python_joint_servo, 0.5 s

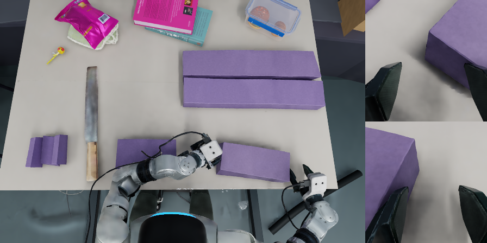R joints 16 -53 -29 38 40 -7 60, 192 -426 42, 87 16 -48, 18 -98 -1, 48. L joints -53 10 -48 -13 -63 64 31, 250 -134 53, 40 -67 -63, -86 -51 -1, 61. Camera 151 7 854, 24 -4 -97, 2 -100 4
right.servo_j([0.280, -0.919, -0.507, 0.661, 0.696, -0.128, 1.050])
right.gripper.move(0.048)
left.servo_j([-0.929, 0.174, -0.837, -0.231, -1.098, 1.119, 0.534])
left.gripper.move(0.061)

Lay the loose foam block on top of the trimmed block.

right.servo_j([0.267, -0.916, -0.512, 0.670, 0.695, -0.140, 1.075])
left.servo_j([-0.936, 0.169, -0.846, -0.218, -1.096, 1.110, 0.503])
left.gripper.move(0.062)
